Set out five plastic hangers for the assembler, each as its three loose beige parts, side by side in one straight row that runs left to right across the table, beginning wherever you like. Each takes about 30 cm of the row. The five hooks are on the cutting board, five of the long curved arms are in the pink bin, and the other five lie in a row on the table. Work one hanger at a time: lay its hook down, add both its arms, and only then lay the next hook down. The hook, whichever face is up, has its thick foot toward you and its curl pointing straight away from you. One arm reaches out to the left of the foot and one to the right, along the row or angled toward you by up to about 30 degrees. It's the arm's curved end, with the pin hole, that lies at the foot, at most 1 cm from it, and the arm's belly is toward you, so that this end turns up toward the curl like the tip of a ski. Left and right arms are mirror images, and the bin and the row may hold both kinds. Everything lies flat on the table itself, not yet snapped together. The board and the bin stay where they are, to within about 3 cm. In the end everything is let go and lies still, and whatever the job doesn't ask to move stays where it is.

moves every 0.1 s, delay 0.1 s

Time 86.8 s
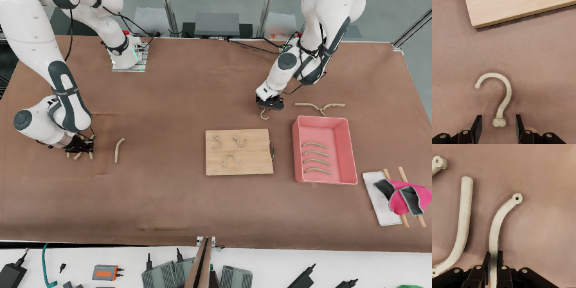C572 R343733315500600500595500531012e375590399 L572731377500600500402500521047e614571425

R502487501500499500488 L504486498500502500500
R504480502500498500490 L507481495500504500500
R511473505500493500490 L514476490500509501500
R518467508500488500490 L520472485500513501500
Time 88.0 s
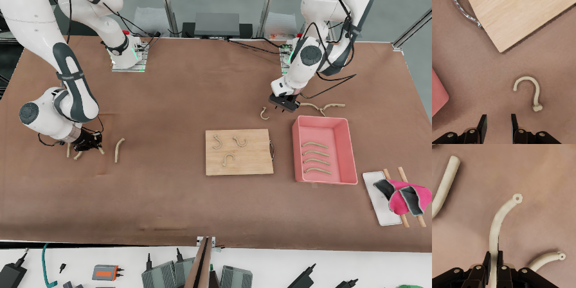C572 R360724319503600501580497561012e378582407 L586713365502600500416502555035e621565441

R526492518498480503490 L524474481501518502500
R530492519498478503490 L527476477501520503500
R534492520497476502490 L530480475501523503500
R526492518497481502490 L523487481501518503500
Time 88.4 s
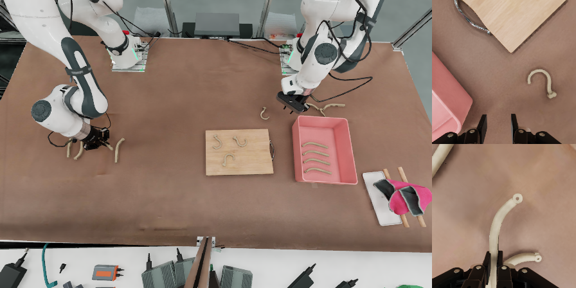C572 R369724322502600503566497575012e379581410 L594705358502600500429502570035e624564445

R529492519497479502490 L526493479501519502500
R531492520497477502490 L528498477501522502500
R536492521497473502490 L534500472501526501500
R540492522497471502490 L539502468501528501500
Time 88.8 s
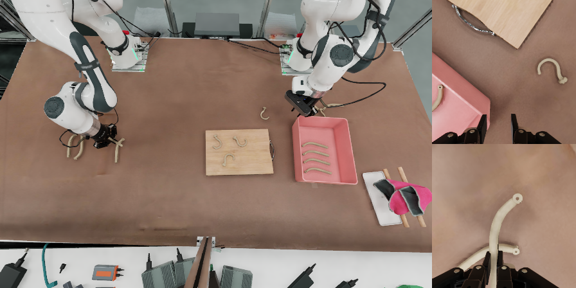C572 R378724325502600503549497587012e380579412 L601701353501600500444501583035e625564445

R542492523497471502490 L540506465501529501500
R542492523497470502490 L539509464502529501500
R540492522496471502490 L537520464502528501500
R537492521496472502490 L536528464502527500500
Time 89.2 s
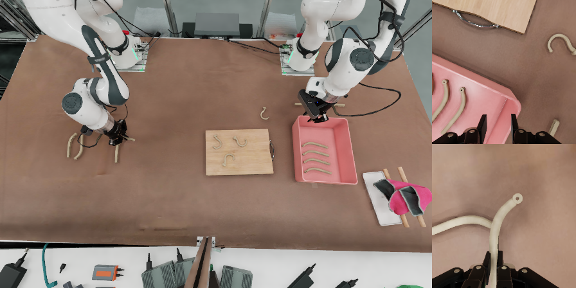C572 R392724330502600503523496597012e383578414 L612699345500600499468501595035e627564442

R526492518496479502490 L528530470502521500500
R524492517497480502490 L526536470501520501500
R524493516497479502490 L526540469500521501500
R523493515497480502490 L525540470500520501500
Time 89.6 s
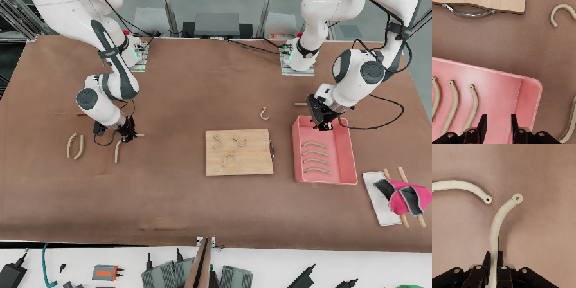C572 R402724334502600503502497600012e385577416 L621704338500600501489499599035e628566433

R526493516497479502490 L529542469500521501500
R527493517496479501490 L530544468500521501500
R525492516496480501490 L528541469499520501500
R529492518496478501490 L527540471499518500500
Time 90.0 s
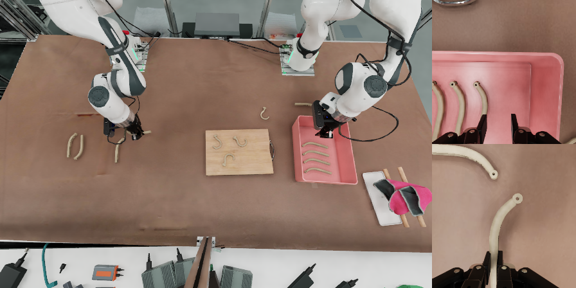C572 R411724337502600503483497599012e386577417 L627713332500600501508499600035e630570423

R532492519496475502490 L526538473499517500500
R537492520496472502490 L522534477499515500500
R540493521496471501490 L520531479499513501500
R541493520497470501490 L515524484499510501500
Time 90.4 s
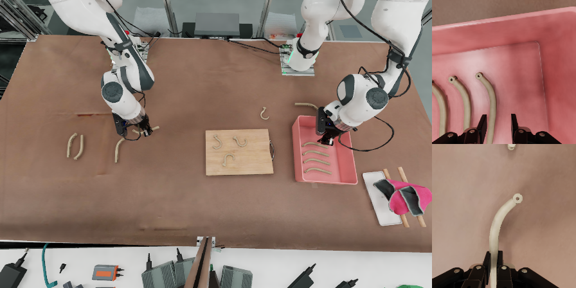C572 R422724341501600503461498592012e388577418 L633720327501600501523499597035e632574414

R540493518496470501490 L511519488499507501500
R539493516496470501490 L507515491499504501500
R540493514496470501490 L505512493498503501500
R541493513496471501490 L505512494498503501500
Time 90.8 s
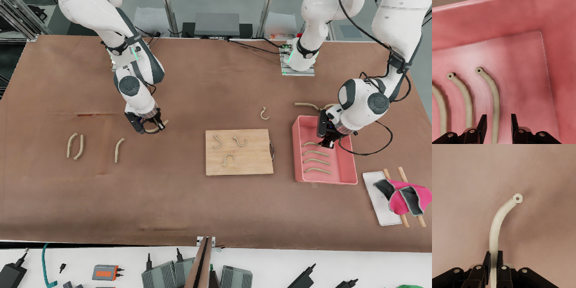C572 R435724347501600503436498577012e391577420 L635722325500600502527498596035e633576411

R542495512496471501490 L504512495
R543496512497470502490 L503510497
R543498512497470502490 L501506498
R543501512498470502490 L499501498
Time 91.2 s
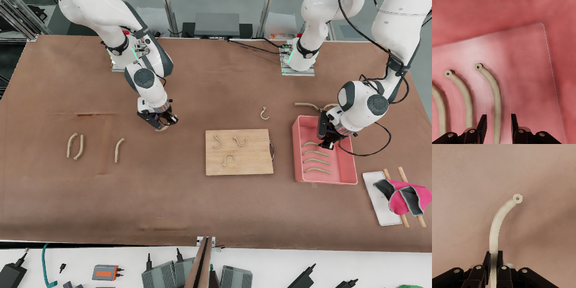C572 R447722352502600502417501556012e393577421 L637725324500600500529500596035e633577409

R543503512498471502490 L498498499
R543504511498471502490 L498496500
R544504510498471502490 L498497501
R545504510498470502490 L499497502
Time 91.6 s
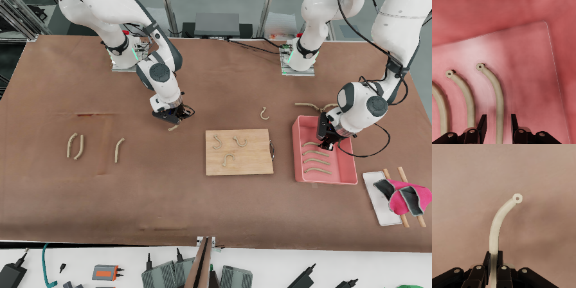C572 R460721357502600502405502531012e397579421 L636726323500600500530500595035e634578408

R545504510498470503490 L500498502
R545504511498470503490 L500498502
R546504511497471502490 L500498502
R546504510497471502490 L499498502
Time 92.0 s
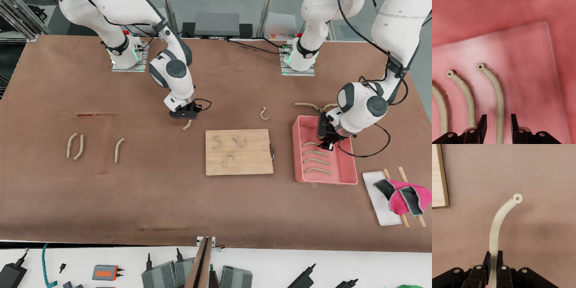C572 R473721361502600502400502503012e401581419 L636726323500600500530500595035e634578408

R546505510497471502490 L499498502
R546505510498470502490 L499498502
R547505510498470502490 L499498502
R547505510497470501490 L499498502
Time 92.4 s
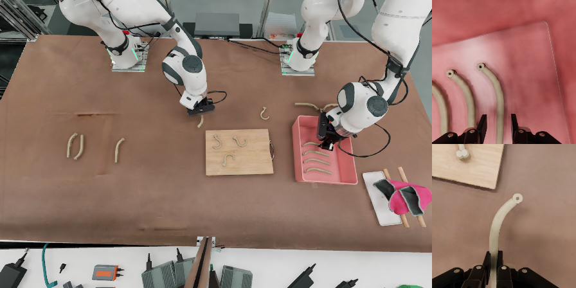C572 R486721366501600502403502474012e406585418 L636726323500600500530500596035e634578408

R547505509497471501490 L499498502
R547505510497471501490 L500498502
R548505510497471502490 L500498502
R548505510497471502490 L500498503
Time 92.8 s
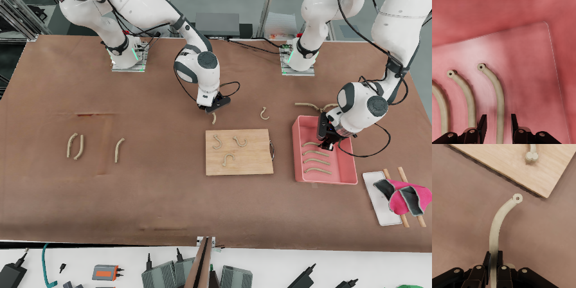C572 R499721370501600503415503448012e411589416 L636726322499600500529500596035e634578408

R549505510497471501490 L500499503
R549505510497471501490 L500499503
R549505510497471501490 L500500503
R549506510497471501490 L500500503
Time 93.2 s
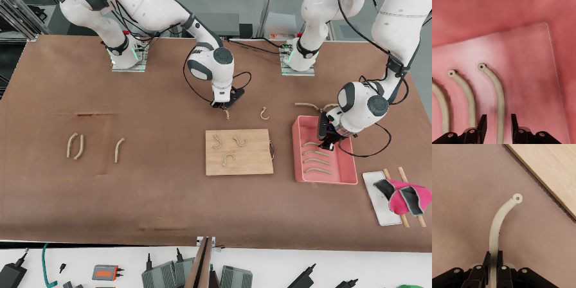C572 R512721375501600503433503426012e416595415 L636725323499600500529500596035e634577409

R550506510497471501490 L500500502
R551506509496471501490
R551506509496471500490
R550509509496473500490
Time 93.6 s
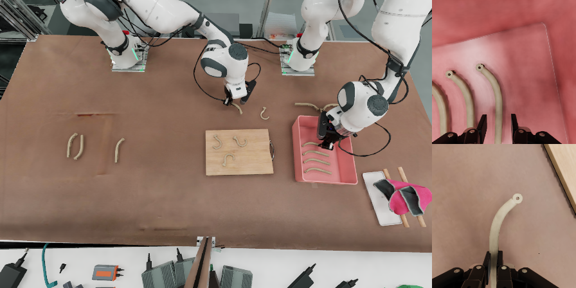C572 R525721379500600503457503410012e423603415 L636725323499600500529500596035e634577409

R545511508497476500490
R539512505497480501490
R532513502496484501490
R527514500496487500490
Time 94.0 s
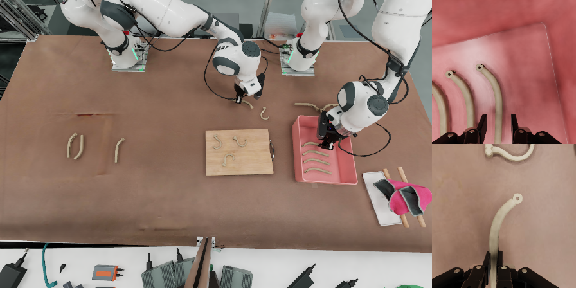C572 R536722383500600504479504402012e429611415 L636725323499600500529500596035e634577409

R522513500496489500490
R518512500496491500490
R514511500496493501490
R513510500496494501490
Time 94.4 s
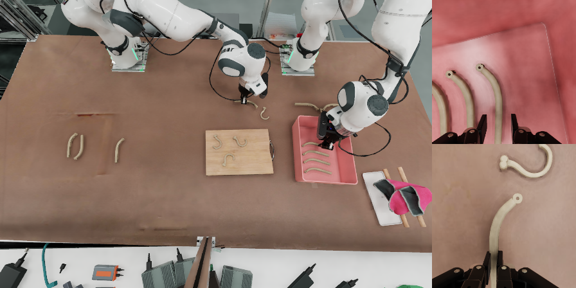C572 R541725384500600504489504401012e432617416 L636725323499600500529500596035e634577409

R512510500496495501490
R512511500496495500490
R511510500496495500490
R509509500496496501490
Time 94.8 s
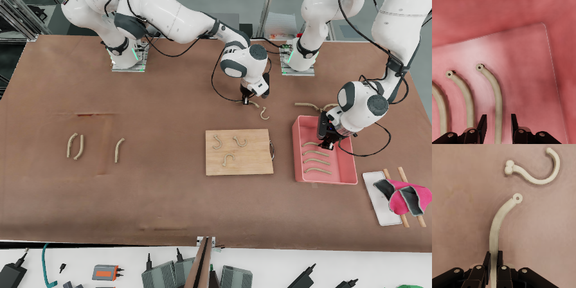C572 R543727384500600504493504400012e434620416 L636725323499600500529500596035e634577409

R508506499496497501490
R507505499496498501490
R506504499496498500490
R505504499496498500490
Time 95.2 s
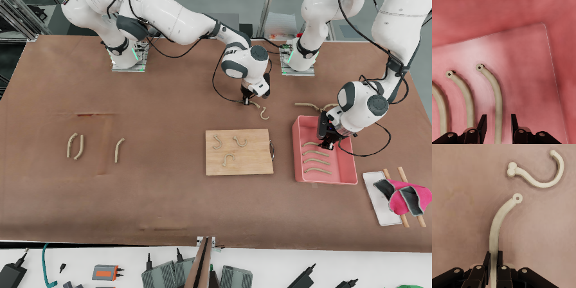C572 R544728384500600504494504400012e435622417 L636725323499600500529500596035e634577409

R505504499496498501490
R505504500497499500490
R504503500
R502502500
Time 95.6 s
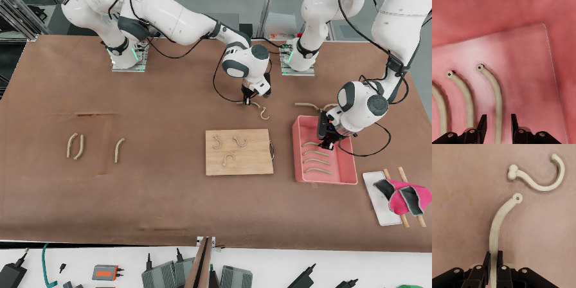C572 R544728384500600501496501400012e435623417 L636725323499600500529500596035e634577409

hold
hold
hold
hold
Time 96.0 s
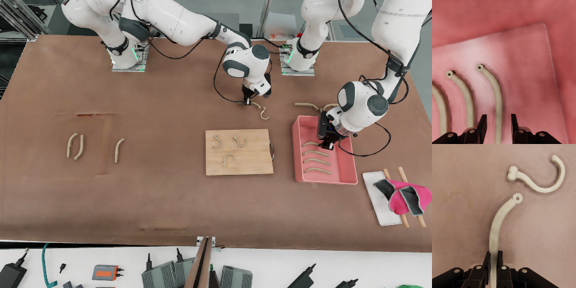C572 R545729384500600501496501400012e436624417 L636725323499600500529500596035e634577409

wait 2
R500502501
R501505501500499500490
R502507501500498500490
R502508501
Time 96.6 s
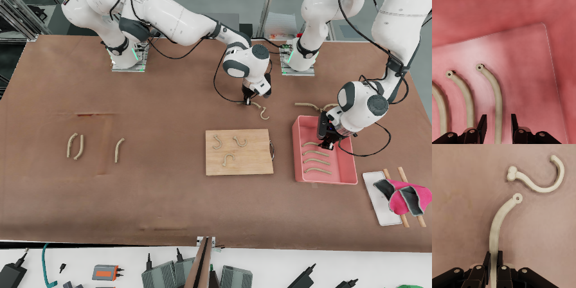C572 R545729384500600501495501400012e436624417 L636725323499600500529500596035e634577409

R503508501
R504506501
R504504500
R504503500
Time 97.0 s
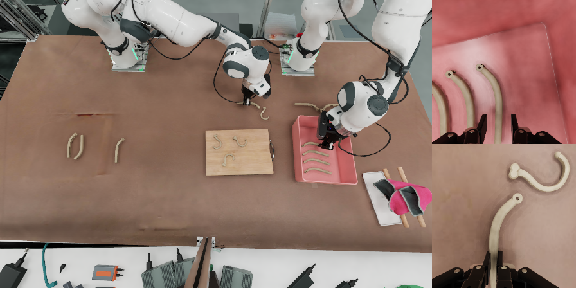C572 R545731385499600501496501400012e436625417 L636725323499600500529500596035e634577409

R504502499
R503502499
R503502499
R502502499
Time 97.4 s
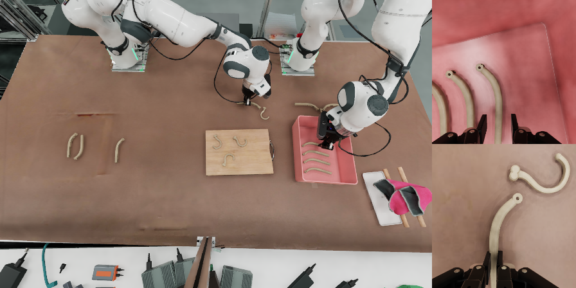C572 R545731385500600501496501400012e436626417 L636725323499600500529500596035e634577409

hold
hold
hold
hold
